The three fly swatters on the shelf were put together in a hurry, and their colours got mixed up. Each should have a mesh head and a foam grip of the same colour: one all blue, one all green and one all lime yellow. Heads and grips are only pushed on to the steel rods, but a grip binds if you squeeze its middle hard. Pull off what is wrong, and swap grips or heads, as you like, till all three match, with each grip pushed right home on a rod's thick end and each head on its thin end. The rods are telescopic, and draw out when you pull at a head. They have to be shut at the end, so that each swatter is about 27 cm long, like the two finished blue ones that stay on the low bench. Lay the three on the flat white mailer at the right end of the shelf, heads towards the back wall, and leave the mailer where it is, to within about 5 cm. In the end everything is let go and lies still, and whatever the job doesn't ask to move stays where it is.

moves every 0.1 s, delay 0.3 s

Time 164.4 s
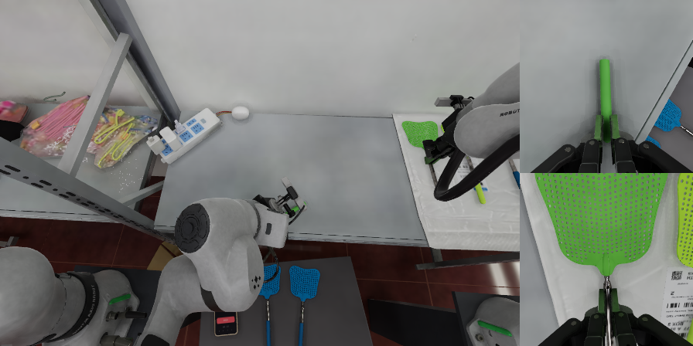C565 R621663333500600500600500496009e624508262 L510662291543586526552500414012e443559176

R486463495500507501492
R474463490500512502492
R462472484499516502492
R456482480499519501492
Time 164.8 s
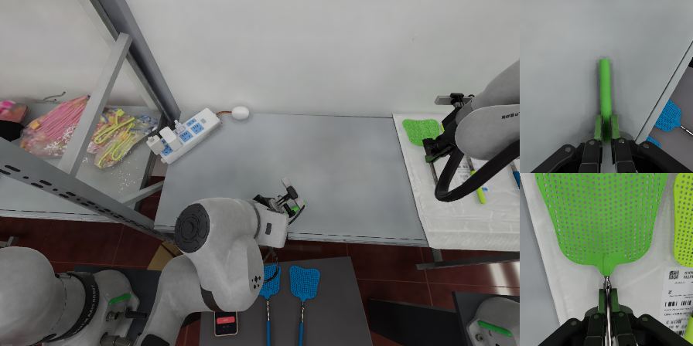C565 R620660334502600501600498494009e624507260 L510662291543586526552500414012e443559176

R458490479499518501492
R458494479499519500492
R458495480499520500492
R461496483500519500492
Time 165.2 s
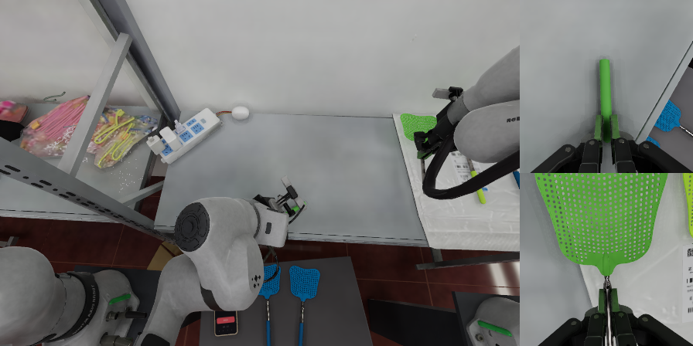C565 R609655333502600503598499479009e623505255 L510662291543586526552500414012e443559176

R460497484500520500492
R460499486500520500492
R462500489500519500492
R459501491500519500492
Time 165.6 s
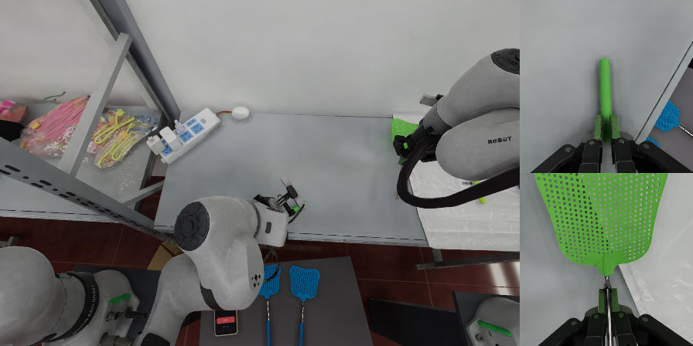C565 R596655329503600503592499461009e620505254 L510662291543586526552499414012e443559176

R457501493501520500492
R459501494501519499492
R458502493501520499492
R457502493500520499492
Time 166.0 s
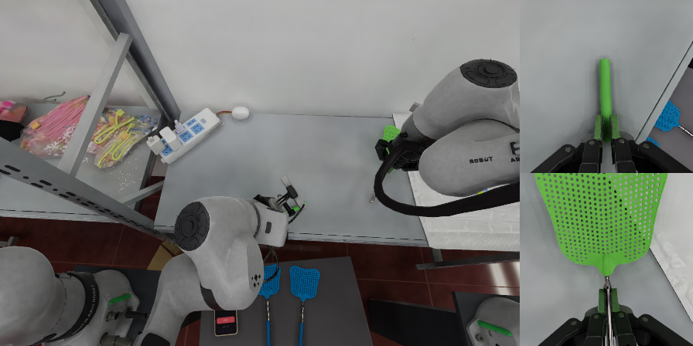C565 R583656324503600503583499444009e615506253 L510662291543587526552499414012e443559176

R460502494500519499492
R463502495499517499492
R469502495499515498492
R474501496498513498492
